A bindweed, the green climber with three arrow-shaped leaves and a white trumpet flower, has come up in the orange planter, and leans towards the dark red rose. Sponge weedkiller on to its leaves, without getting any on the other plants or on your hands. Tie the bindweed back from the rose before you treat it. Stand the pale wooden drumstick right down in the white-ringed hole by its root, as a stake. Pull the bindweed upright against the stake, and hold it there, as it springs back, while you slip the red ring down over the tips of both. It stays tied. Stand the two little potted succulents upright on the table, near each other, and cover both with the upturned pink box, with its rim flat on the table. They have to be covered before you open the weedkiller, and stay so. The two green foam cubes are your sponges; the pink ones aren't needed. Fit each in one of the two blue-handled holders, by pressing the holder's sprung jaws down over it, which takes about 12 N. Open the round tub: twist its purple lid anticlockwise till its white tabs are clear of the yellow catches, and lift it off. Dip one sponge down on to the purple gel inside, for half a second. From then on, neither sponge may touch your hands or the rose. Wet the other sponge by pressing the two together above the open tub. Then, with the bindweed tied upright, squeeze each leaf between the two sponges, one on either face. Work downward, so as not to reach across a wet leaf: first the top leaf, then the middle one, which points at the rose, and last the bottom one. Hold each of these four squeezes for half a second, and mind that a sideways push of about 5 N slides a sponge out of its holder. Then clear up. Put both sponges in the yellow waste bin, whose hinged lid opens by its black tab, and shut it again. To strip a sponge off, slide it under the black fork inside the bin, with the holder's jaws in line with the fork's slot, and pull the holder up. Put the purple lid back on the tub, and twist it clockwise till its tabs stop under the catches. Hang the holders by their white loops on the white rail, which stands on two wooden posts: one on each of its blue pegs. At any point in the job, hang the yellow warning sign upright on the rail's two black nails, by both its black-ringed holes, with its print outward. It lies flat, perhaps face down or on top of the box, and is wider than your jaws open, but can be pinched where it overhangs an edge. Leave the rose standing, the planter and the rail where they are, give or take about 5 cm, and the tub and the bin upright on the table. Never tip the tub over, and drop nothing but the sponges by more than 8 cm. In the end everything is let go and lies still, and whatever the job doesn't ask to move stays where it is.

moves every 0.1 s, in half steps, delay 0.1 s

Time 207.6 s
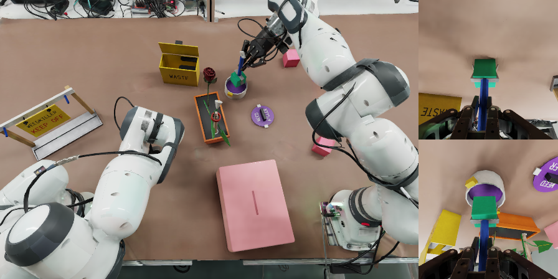C570 R534718408440572464552501414016e587631320 L431736357484573567402498479015e437624239

R498526501 L492528491
R497530503 L492528491
R498530504 L492528491
R498532507 L492528491
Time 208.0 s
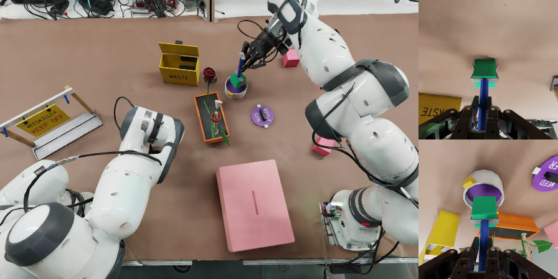C570 R533719407440571464551500414016e586631320 L431736357484573567402498479015e437624239

R499534508 L492528491
R499532511 L492528491
R499536511 L492528491
R500536513 L492528491
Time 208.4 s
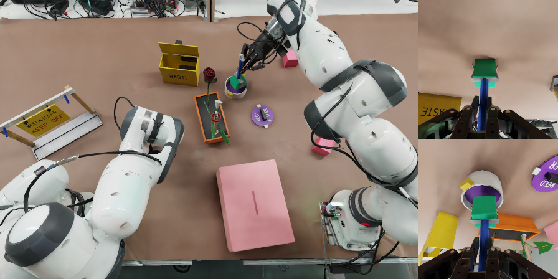C570 R533721406440571463551499414016e586632320 L431736357484573567402498479015e437624239

R500534513 L492528491
R500536513 L492528491
R500536513 L492528491
R500534513 L492528491
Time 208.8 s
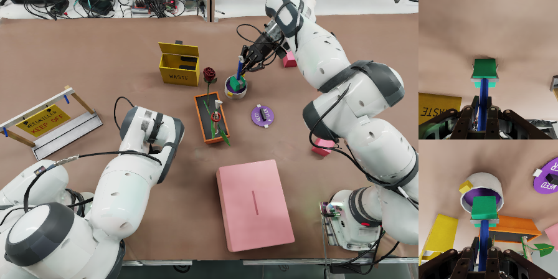C570 R533724406440571463551498414016e586633321 L431736357484573567402498479015e437624239

R503536513 L494528489
R503536513 L494528489
R503534513 L494528489
R503534513 L494528489
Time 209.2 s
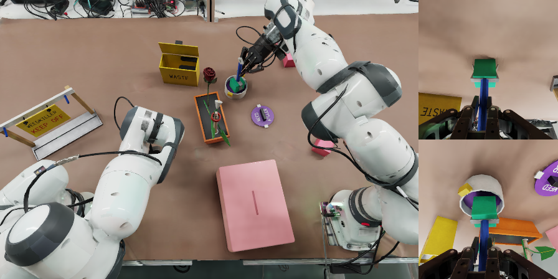C570 R533726406440571463551498414016e585634321 L431736357484573567402498479015e437624239

R501536514 L494528489
R501534514 L494528489
R501530514 L494528489
R501524514 L494528489
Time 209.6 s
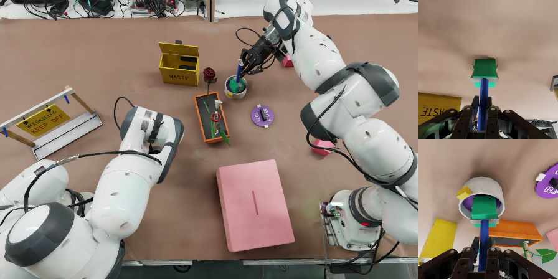C570 R533728406440571463551498414016e585635321 L431736357484573567402498479015e437624239

R501520514 L494528489
R501520514 L494528489
R503518513 L494528489
R503516513 L494528489
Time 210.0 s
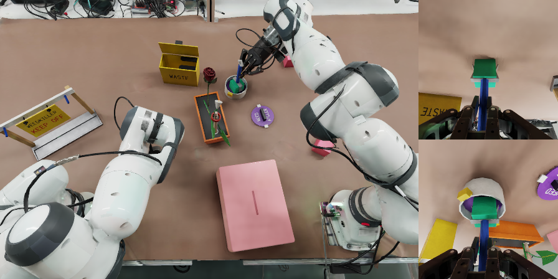C570 R533729406440571463551500414016e585636322 L431736357484573567402498479015e437624239

R500500500500500500490 L494528489
L494528489
L494528489
L494528489
R500504500 L494528489
R500506500 L494528489
R500506500 L494528489
R500506500 L494528489
R500506500 L496498493
R500506500 L500468497500500500490
R500506500 L502462499
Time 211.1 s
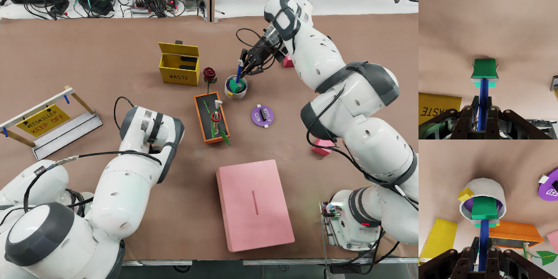C570 R533729406439570463552500414016e585636322 L430736357484573567402498478015e437624239

R500492500 L505436503501504492490
R500476500 L508420504501508486490
R500476500 L506436501500508487490
R500446500 L516446507494510474490
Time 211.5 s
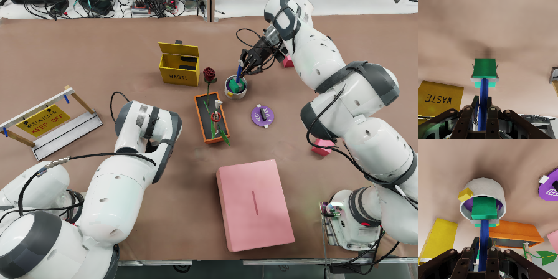C570 R533729407439570464552500414016e585636322 L431726359486570570403503478015e434621237

R502418499 L528460521489514462490
R502412496507496502490 L540466542487516456490
R504412489512492505490 L548478551483518454490
R506424482515490506490 L552494550480518457490
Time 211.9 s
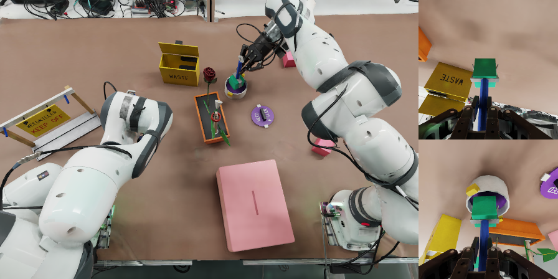C570 R532724409439571466552504415016e585634321 L434714365497568573403517481015e424610239

R514444476522486508490 L560500557480518460490
R521460472525486508490 L572496562483520460490
R523468471529484510490 L581490570485520460490e353428683
R521472469519488508490 L567496553489518471490
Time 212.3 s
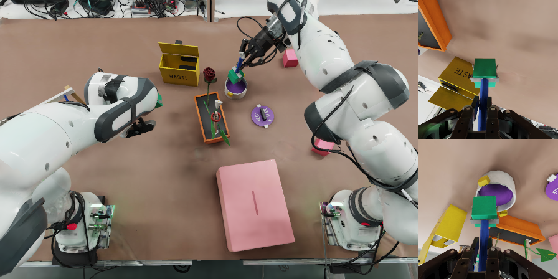C570 R532718410438572471556516419016e585630318 L439710373512570570407532484015e408595256

R521472469520488509490e519438461 L567498556487518472490
R524472470522488511490e523436462 L570498559489518471490
R527472470527484514490 L578490573490518469490
R528472464528484515490 L582486583490518466490
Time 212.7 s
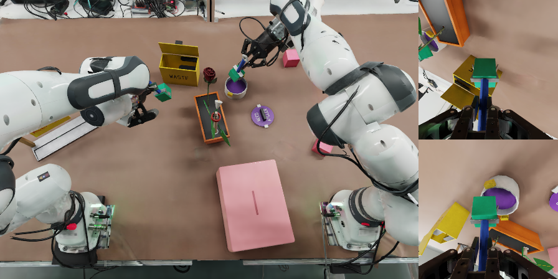C570 R534718410436573476560528425016e585626314 L447707380524570567410543488015e396590271

R528472461528482515490 L581486589489518465490
R527472460528484518490 L584488592489516462490
R527474460528484518490 L586490592488516461490
R528476461528484521490 L590492589487514459490
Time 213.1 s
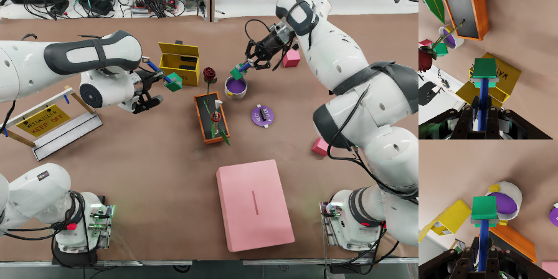C570 R538718408434573482564542436016e587621311 L456703391537568563415552493015e384591288

R528474464528484524490 L594496586487514459490
R526476466529484525490 L600498581485514460490
R527476467529486525490 L602498576487516462490
R527478467527486527490 L601500575487516462490
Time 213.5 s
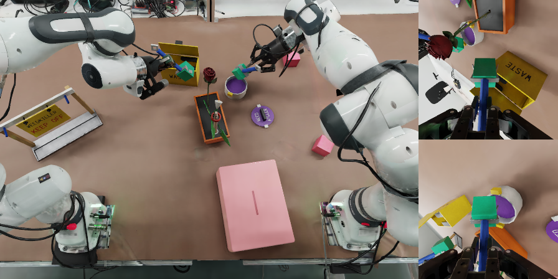C570 R542719406429569486565556449016e589617309 L466700402550564558424565494015e372597306

R526478466527486527490 L603502571485516460490
R526478466529484528490 L604504567484516459490
R526478468526484528490 L599510563485516460490
R529476469528484531490 L601516554484518459490
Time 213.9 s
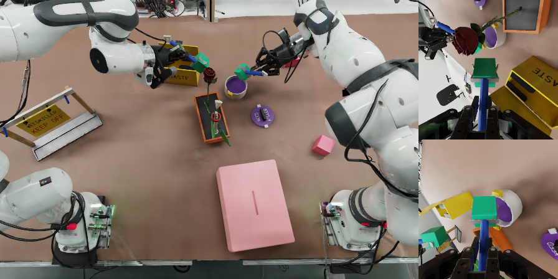C570 R547721404424564490563569463016e591615309 L480697409563558552434575495015e368608321

R527476467526482535490e550468510 L605520546483518457490
R522474467522484533490 L593522537484516462490
R520472468524484535490 L596528525486512465490
R519470469526482538490 L595530512488510466490e492648582
